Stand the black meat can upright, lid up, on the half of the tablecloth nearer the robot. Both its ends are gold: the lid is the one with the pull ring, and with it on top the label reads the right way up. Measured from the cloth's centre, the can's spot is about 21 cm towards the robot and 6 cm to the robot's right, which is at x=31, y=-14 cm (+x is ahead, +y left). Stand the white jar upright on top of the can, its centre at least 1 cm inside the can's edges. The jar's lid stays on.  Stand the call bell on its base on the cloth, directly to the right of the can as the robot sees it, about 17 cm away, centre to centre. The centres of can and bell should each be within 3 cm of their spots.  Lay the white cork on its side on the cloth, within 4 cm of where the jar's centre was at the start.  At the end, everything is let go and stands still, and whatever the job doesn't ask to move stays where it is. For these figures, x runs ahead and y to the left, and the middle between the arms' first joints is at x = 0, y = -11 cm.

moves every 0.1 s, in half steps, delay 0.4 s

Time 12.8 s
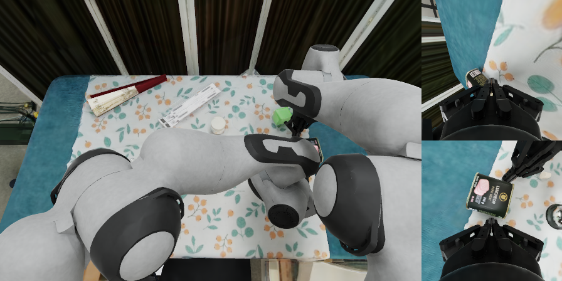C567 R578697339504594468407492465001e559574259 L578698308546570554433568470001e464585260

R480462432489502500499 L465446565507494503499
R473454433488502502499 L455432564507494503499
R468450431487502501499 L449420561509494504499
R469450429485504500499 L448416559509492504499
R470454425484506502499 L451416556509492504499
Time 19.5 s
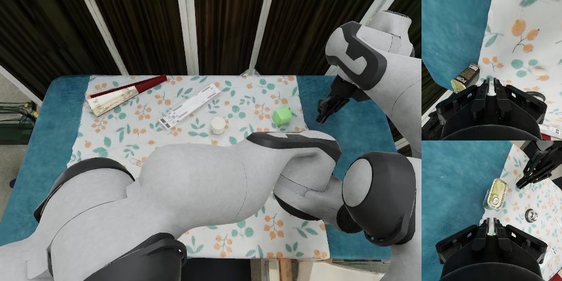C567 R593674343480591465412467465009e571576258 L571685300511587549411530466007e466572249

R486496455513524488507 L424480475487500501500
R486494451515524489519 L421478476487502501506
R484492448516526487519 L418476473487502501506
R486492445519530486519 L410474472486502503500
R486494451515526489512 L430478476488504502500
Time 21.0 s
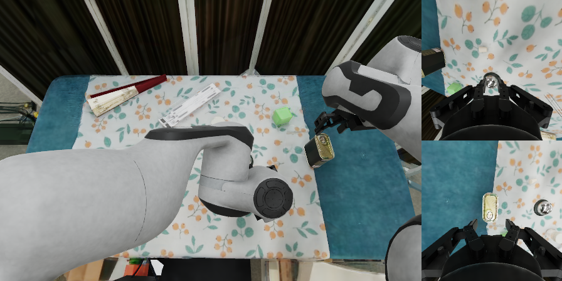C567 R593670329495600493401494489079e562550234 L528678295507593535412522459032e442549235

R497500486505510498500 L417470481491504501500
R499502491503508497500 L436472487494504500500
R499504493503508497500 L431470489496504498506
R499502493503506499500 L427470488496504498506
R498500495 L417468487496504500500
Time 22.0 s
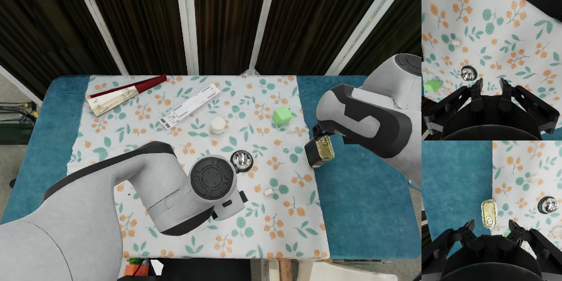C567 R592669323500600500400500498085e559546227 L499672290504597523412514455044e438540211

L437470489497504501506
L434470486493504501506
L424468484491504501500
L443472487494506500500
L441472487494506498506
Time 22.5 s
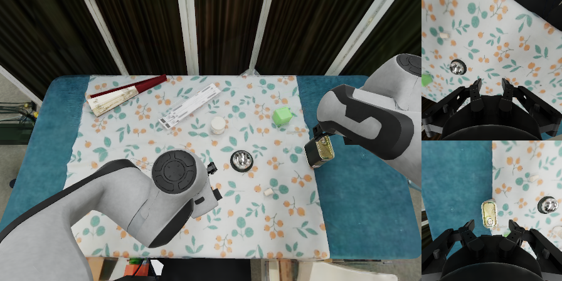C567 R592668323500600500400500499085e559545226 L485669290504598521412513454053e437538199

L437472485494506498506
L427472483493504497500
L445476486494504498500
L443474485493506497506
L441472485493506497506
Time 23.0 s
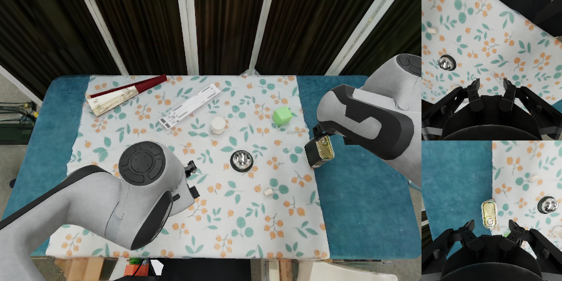C567 R592668323500600500400500499085e559545226 L471666289501599516412509452063e435538190

L428470486491506496505
L446474489493504495500
L441474491493504495507
L435474491493506497506
L419472491492506499506
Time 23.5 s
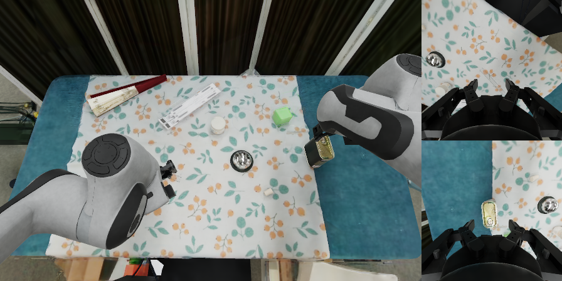C567 R592668323500600500400500499085e559545226 L457663287500599511413505451069e432539184

L438476494494506498500
L435476495496506500506
L440478495496506500506
L440480495496506500500
L443480496496506500500
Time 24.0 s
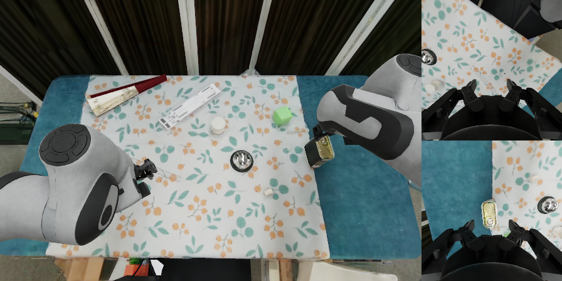C567 R592669323500600500400500499085e559545226 L443660285501600506414504450076e431539179

L451480497496508500500
L468484498496508498500
L476484501498508499500
L480484502498508499500
L479484504498508499500
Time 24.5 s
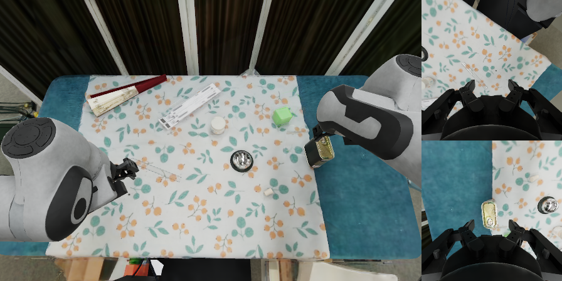C567 R592669322500600500400500499085e559546226 L433658283500600503414501449082e430540176

L479484504498508499500
L478482506498508499500
L478482506498506499500
L480482507498506499500
L486484507499508497500
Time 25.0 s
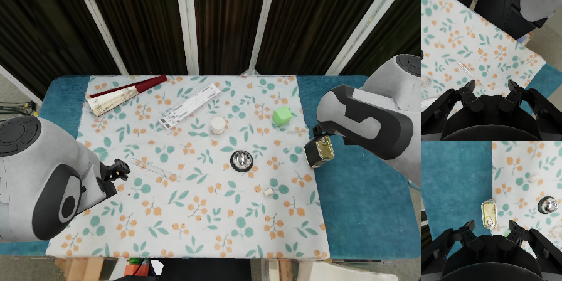C567 R592669323500600500400500499085e559546226 L429657282500600501414500449082e430540175

L492484510499508497500
L496486509499508497500
L498486510501508498500
L498486510501508498500
L498486510501508498500
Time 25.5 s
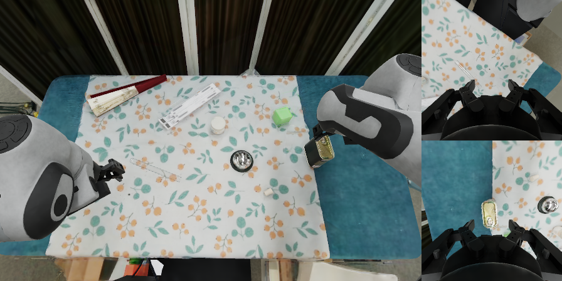C567 R592669323500600500400500499085e559546226 L426656282499600500414500449082e430540175

L499488508
L498492506
L499496502
hold
hold
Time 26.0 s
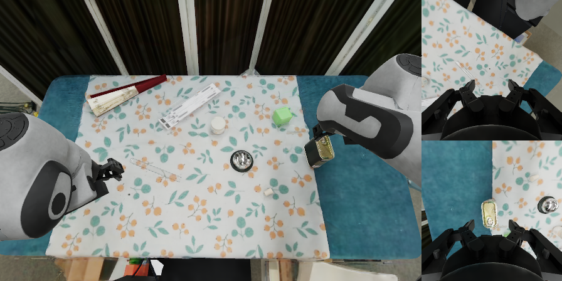C567 R592669323500600500400500499085e559546226 L426655283500600500413500451082e430540175

L503502499
hold
hold
hold
hold
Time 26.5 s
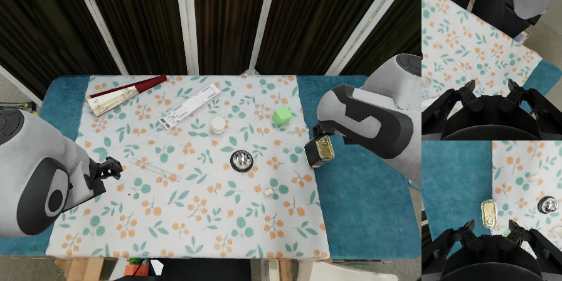C567 R592669323500600500400500498085e559546227 L425654283500600500412500452082e430540175

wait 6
R503528499500496500500
R506550496500492500500
R506558496500492500500
R510564497501492498500
R510560497503492499500
R509550499503492497500
R507542499505494498500
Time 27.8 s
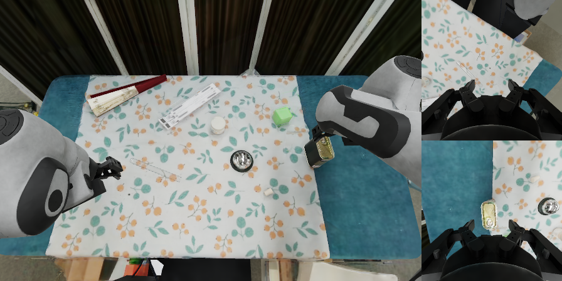C567 R592672322499600499400499496085e560547228 L426655283500600500412501452082e430540175

R505532498505496498500
R503528497
R503524497
R502524496
R502524496
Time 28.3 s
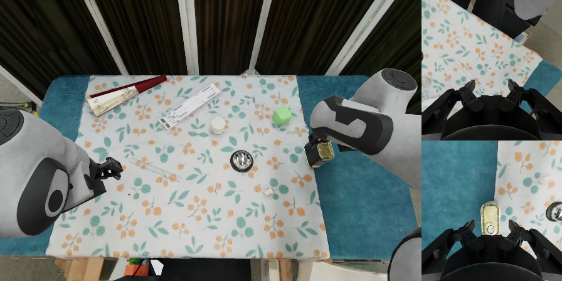C567 R594681322500600498400500492085e561550233 L426655283500600500412500452082e430540175

R502522496
R502518496
R502512496
R501508498
R501504498
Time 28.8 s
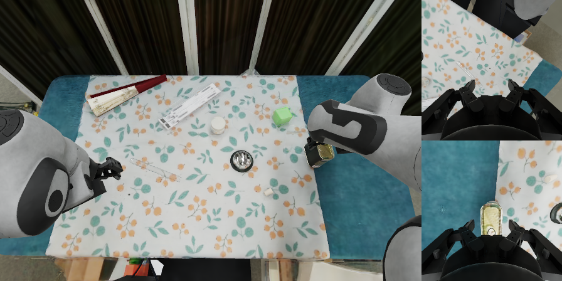C567 R594685322500600498400500491085e561551235 L426655283500600500412500452082e430540175

R501504498
R500504496
R500502494
R500500496
hold
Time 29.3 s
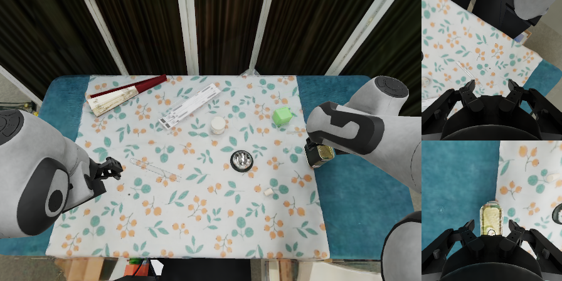C567 R594686323500600499400500491085e562551236 L426655283500600500412500452082e430540175

R498496499
R498494499
R498494499
R498494499
R501496498
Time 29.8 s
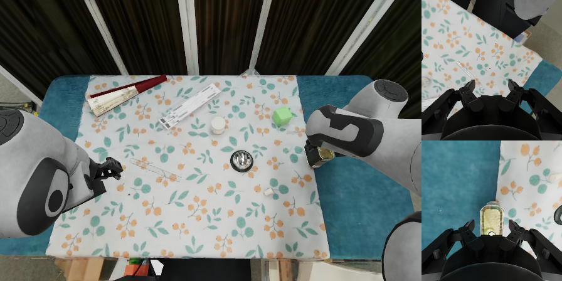C567 R594687322501600500400501491085e562551236 L426655283500600500412500452082e430540175

R499496497
hold
hold
hold
hold
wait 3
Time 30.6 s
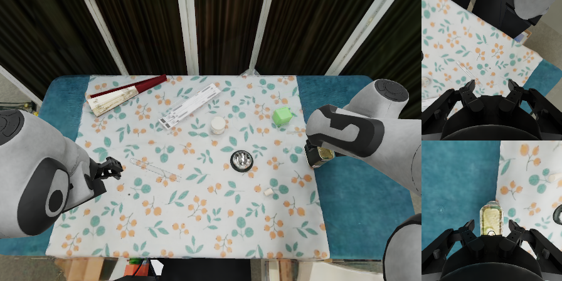C567 R594686322501600501400501491085e562551235 L426655283500600501412500452082e430540175

R500500500499500502460
R500500500499500502460
R500500500497500501460
R502500501498500499460
R502500501498500499460
R502500501498500499460
R502500501498500499460
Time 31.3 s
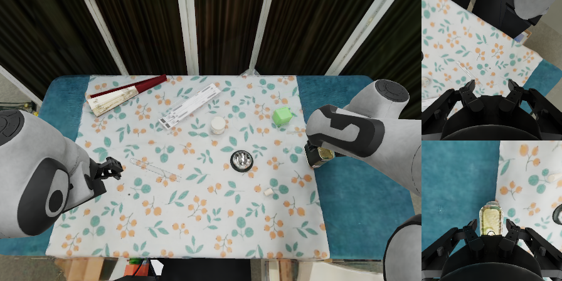C567 R594686322500600501400500491063e562551235 L426655283500600500412500452082e430540175

R502500501498500499460
R502500501498500499460
hold
hold
hold
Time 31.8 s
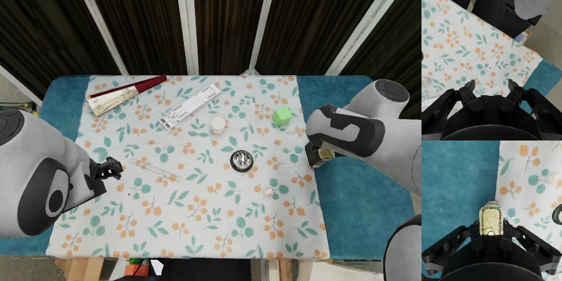C567 R594686322500600501400500491048e562551235 L426655283500600500412500452082e430540175

hold
R497468497
R492434493
R469428476501494498490
R449428462503488499490
R430440445505484498490
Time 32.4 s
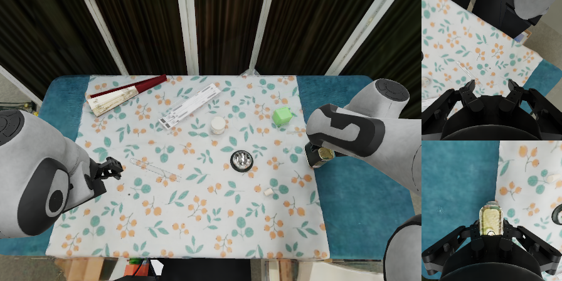C567 R594686321500600499400500491048e561550234 L426655283500600500412500452082e430540175

R440460447504486500490
R434474439504486500490
R433480436505484498490
R428482432505482498490
R441482448507484499490
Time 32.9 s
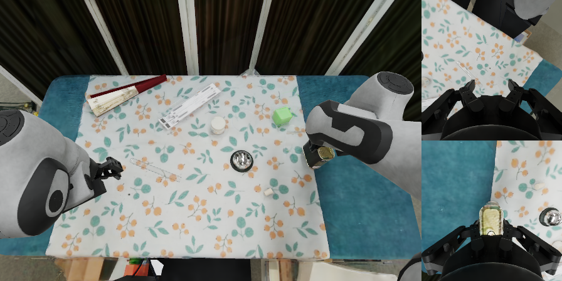C567 R586678317500600498401499485048e559546228 L426655283500600500412500452082e430540175

R439482449510484497490
R436482450512484498490
R428482443512482498490
R443484455512484498490
R438482455512484498490
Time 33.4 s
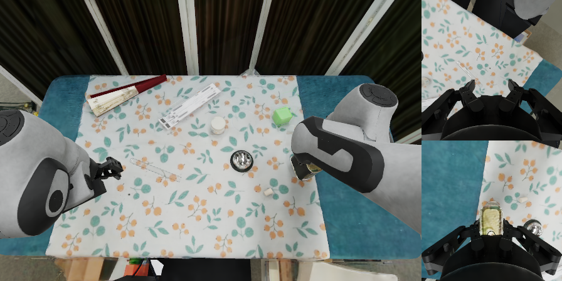C567 R575677307499600495403498477048e555542219 L426655283500600500412500452082e430540175

R436482456514482497490
R427484451514480497490
R441486461513484499490
R436484461512484498490
R431484463512486498490
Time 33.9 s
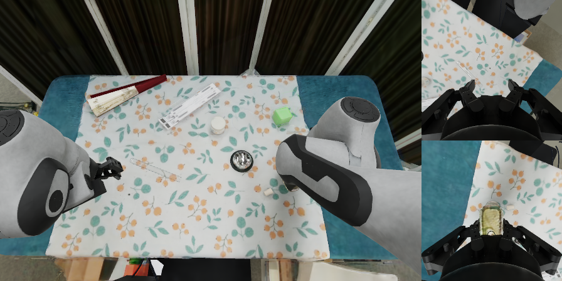C567 R564676298499600494405497469048e552540211 L426655283500600500412500452082e430540175

R421484461513484499490
R435486469513488501490
R429486469513490501490
R424486469513492501490
R411486468512492503490
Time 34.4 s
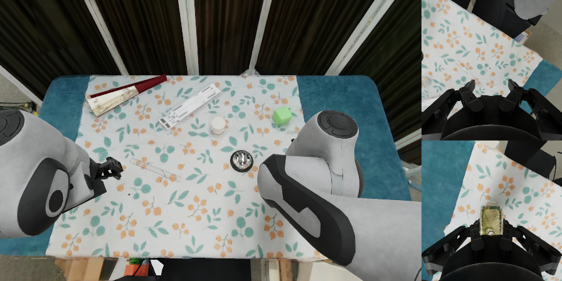C567 R551676290500600494409498458048e549538203 L426655283500600500412500452082e430540175

R427488477512494503490
R423488477512494503490
R420488478512494503490
R410488476512492503490
R425488482511496505490
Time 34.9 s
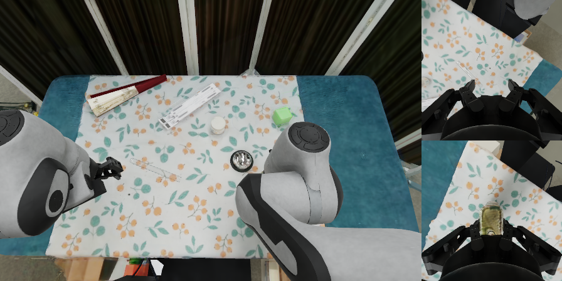C567 R538675284501600495414499449048e547537197 L426655283500600500412500452082e430540175

R423488482511494505490
R421488483511494505490
R411490481511492505490
R426490485509496504490
R421490487509494504490
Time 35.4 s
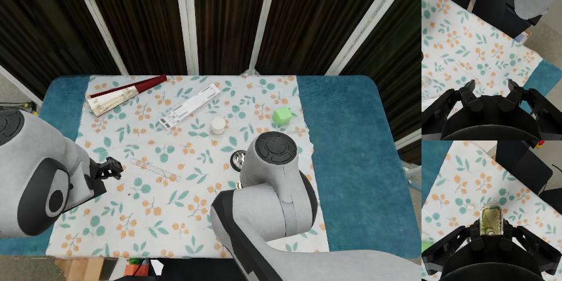C567 R524674279502600496419499442048e545537194 L426655283500600500412500452082e430540175

R418490488509494504490
R405488489508492506490
R420488495508496506490
R422506496508494506490
R429520499507494505490
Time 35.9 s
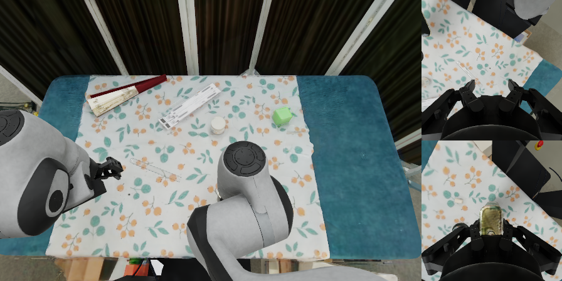C567 R512674275503600496424500435048e543537193 L426655283500600500412500452082e430540175

R437528500506496507490
R450540506506498507490
R465544512506500507490
R477542514507500505490
R482538517505500504490
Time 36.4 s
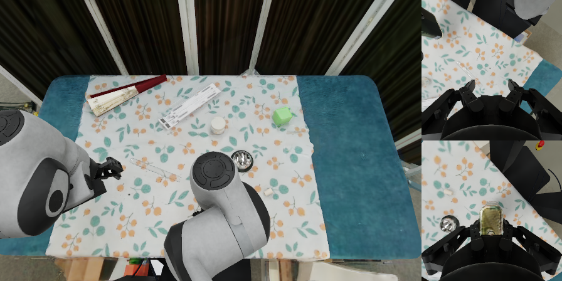C567 R500675271503600498429500430048e542538194 L426655283500600500412500452082e430540175

R487526516507502505490
R486520518507504505490
R488516519507504503490
R490518520507504503490
R490514520509504504490
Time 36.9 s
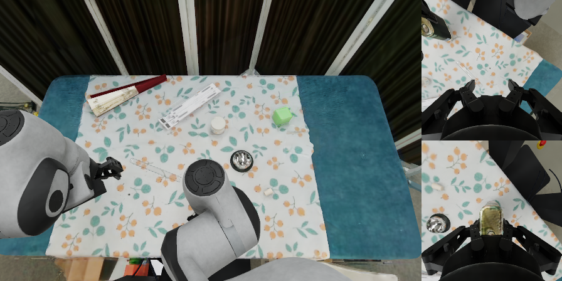C567 R497682270502600497431499428048e540538201 L426655283500600500412500452082e430540175

R490516520509504504490
R490516520507504503490
R491512518507504505490
R489510517507504505490
R489508517507504505490
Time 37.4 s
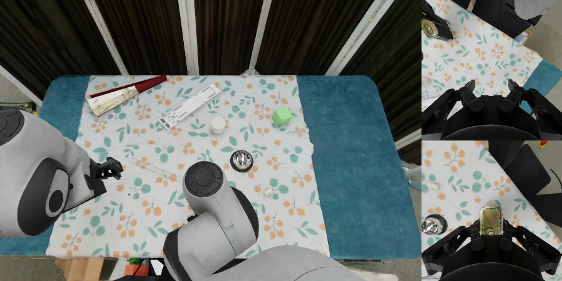C567 R497685271502600497431499428048e539539204 L426655283500600500412500452082e430540175

R489508515507504505490
R489508515507504505490
R489508515507504505490
R493508512505504504490
R495508507
R497506503
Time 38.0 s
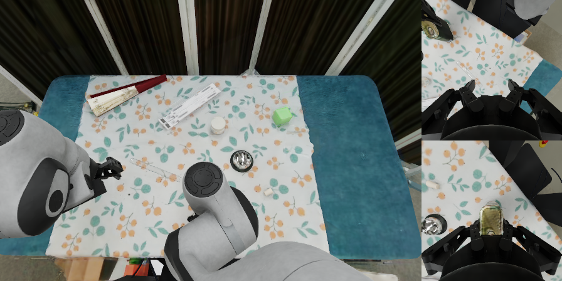C567 R496685271502600498431500428048e539539205 L426655283500600500412500452082e430540175

R497506501
R497506501
R497506501502500501535
R497506501500500500535
R498506499500500500535
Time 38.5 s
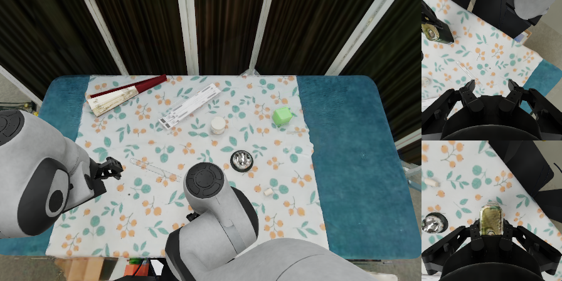C567 R496686273500600500430500429048e538539207 L426655283500600500412500452082e430540175

R501504498500500500527
R501500498500500500519
R501496498500500500510
R501494498
R501494498
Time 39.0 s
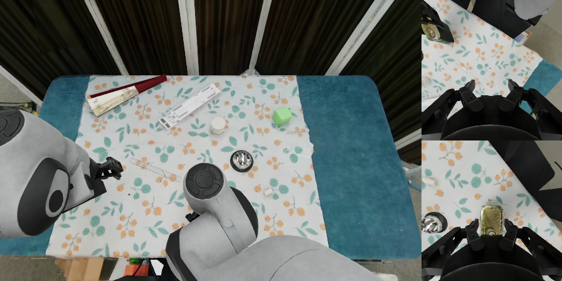C567 R495687273500600500429500429073e538540208 L426655283500600500412500452082e430540175

R503494497
R503496497
R503496497
R503496497
R503496497
R503496497
R503462497
R504430495
R505392509
R504364523
R504390549
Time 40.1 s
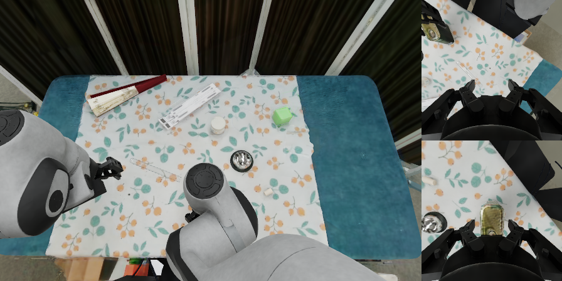C567 R495686273500600500429500429083e539539205 L426655283500600500412500452082e430540175

R508426570
R512466583
R516502593494496500500
R517522602492494499500
R514536607492494499500
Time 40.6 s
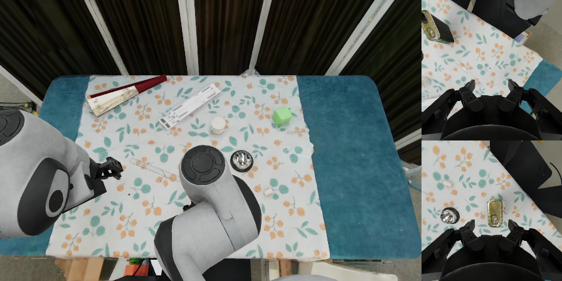C567 R496667279500600503428502431083e541538195 L426655283500600500412500452082e430540175

R508536581492494499500
R505536582492494499500
R505534588494494500500
R507534600494494498500
R506530580494494498500
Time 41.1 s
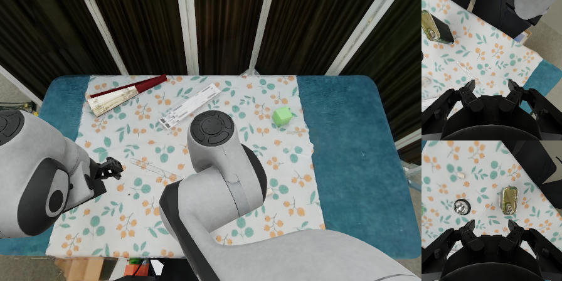C567 R499666294500600503427502431083e541539203 L426655283500600500412500452082e430540175

R509532584494494498500
R509534588494494498500
R511536600494492498500
R510532580494492498500
R511536584494494498500
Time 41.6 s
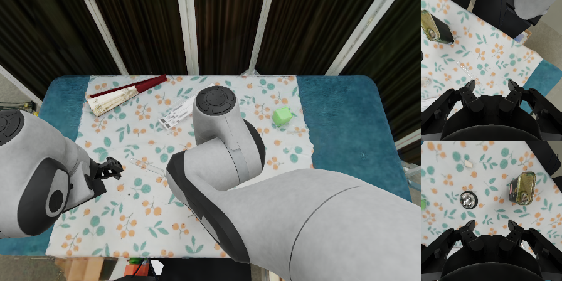C567 R500669307500600502427501431083e541542216 L426655283500600500412500452082e430540175

R513538590494494498500
R512538602494494498500
R510534582494494498500
R511536584494494498500
R512538583494492498500
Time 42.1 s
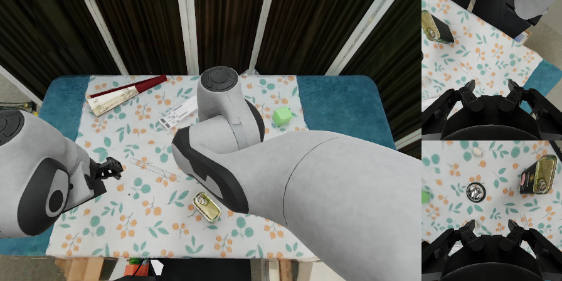C567 R501671321499600502427501431083e540546227 L426655283500600500412500452082e430540175

R512536583497492497500
R511534578497494497500
R511532563497494497500
R508532553495494496500
R508530544495492496500
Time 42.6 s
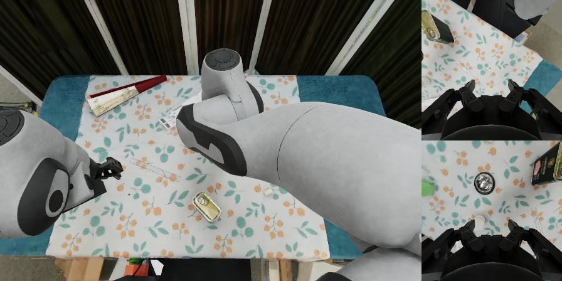C567 R503673334499600502428500431083e540551237 L426655283500600500412500452082e430540175

R507528540495492496500
R508526538497492497500
R510526534497494497500
R511526532497494497500
R511526532495494496500
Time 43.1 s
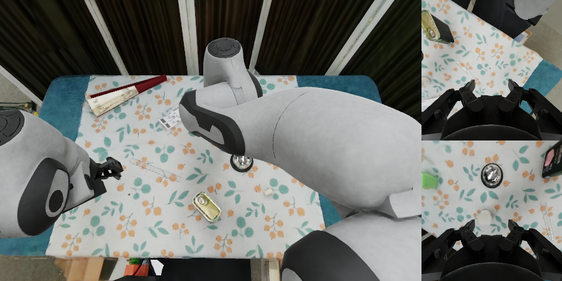C567 R504675342499600501428500431083e540556243 L426655283500600500412501452082e430540175

R508526527495494496500
R508524523497494497500
R508524518497492497500
R507522514497492497500
R508522512497492497500
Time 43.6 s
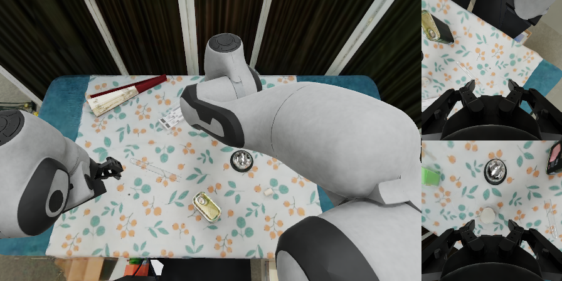C567 R504676346498600501427500431083e540558245 L426655283500600500412501452082e430540175

R509522510497494497500
R507520509497496497500
R503516508
R500508504
hold
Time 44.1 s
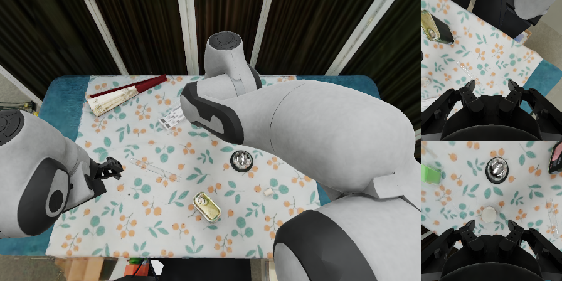C567 R505677347499600501429500430083e540560247 L426655283500600500412501452082e430540175

R496496498
R497494497
R499494497
R502496496
R503496497
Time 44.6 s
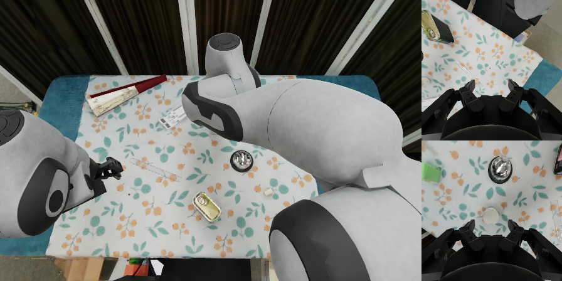C567 R505680349500600500429500429083e540562249 L426655283500600500412501452082e430540175

R503496497
R502496496
R500496496
R500496496
R500496496
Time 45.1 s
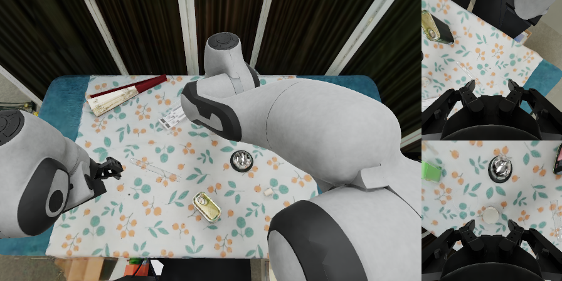C567 R505679349500600500430500429083e539562249 L426655283500600500412501452082e430540175

R500498496
R500498496
R500500496
R500500496
R500502496
R500502496
R501524498
R500546500
R500566504
R497576512
R494576519
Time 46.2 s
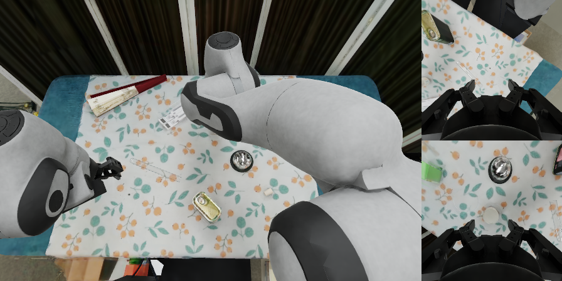C567 R505679348500600499430500429083e539562249 L426655283500600500412501452082e430540175

R493560523
R494552526506500500500
R493542527506500500500
R495538528508500501500
R494538530508500501500
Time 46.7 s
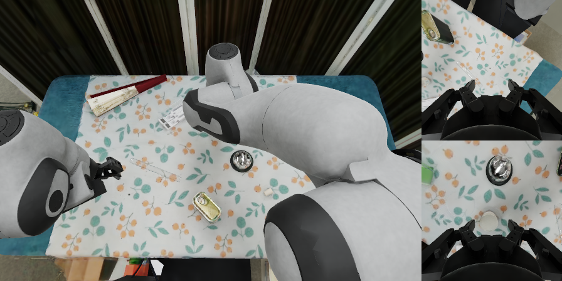C567 R506688346500600497430498429083e539564251 L426655283500600500412501452082e430540175

R495538528508500501500
R495538528506500500500
R494538526506500500500
R493536527506500500500
R492528529506500500500
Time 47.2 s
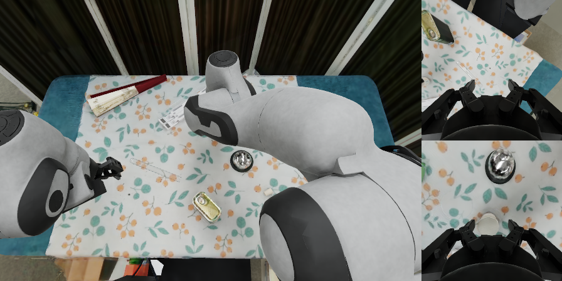C567 R506693346500600497430498429083e538566253 L426655283500600500412501452082e430540175

R492524529506502500500
R494518530506502500500
R493516532508502501500
R493516532508502501500
R494516530508502501500
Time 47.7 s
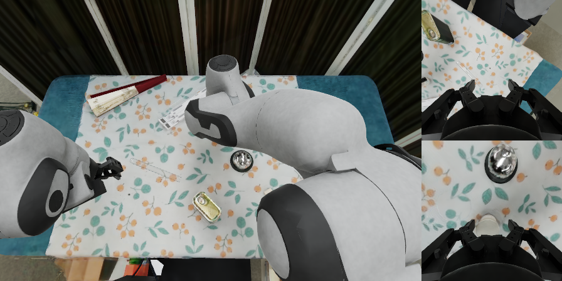C567 R506696345501600497430498429083e538568254 L426655283500600500412501452082e430540175

R494516526
R495514517
R496508509
R498502504
hold
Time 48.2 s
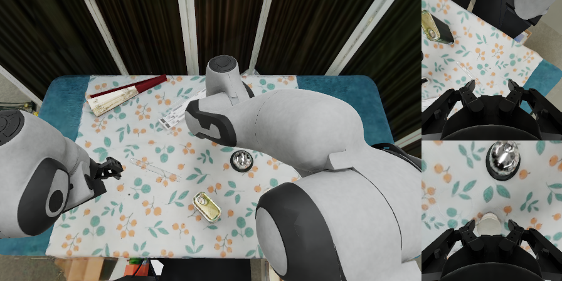C567 R505697348500600500430500429083e538569255 L426655283500600500412501452082e430540175

R503496499
R501496498
R502496496
R502496496
R502496496
